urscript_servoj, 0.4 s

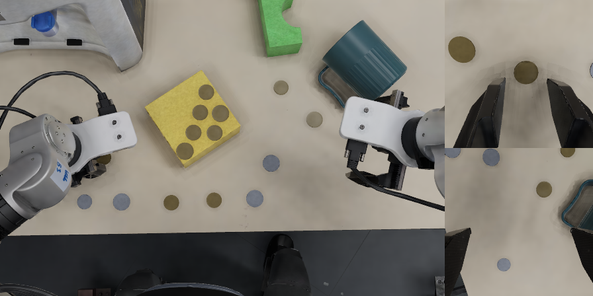R joints -71 -84 59 -4 38 30 64, 276 -186 102, 9 42 -90, 98 -21 -1, 84. L joints -51 65 -44 -19 -11 68 -61, 254 173 22, 6 -17 -98, -93 -37 1, 35. Camera 138 -15 852, 16 1 -99, 5 -100 0
servoj([-1.2338, -1.4583, 1.0370, -0.0720, 0.6683, 0.5322, 1.1182]) # right
rq_move(3) # right
servoj([-0.8911, 1.1411, -0.7721, -0.3353, -0.1979, 1.1812, -1.0662]) # left
rq_move(149) # left

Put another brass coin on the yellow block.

rq_move(0) # right
servoj([-0.8669, 1.1203, -0.7793, -0.2963, -0.1862, 1.1458, -1.0429]) # left
rq_move(148) # left
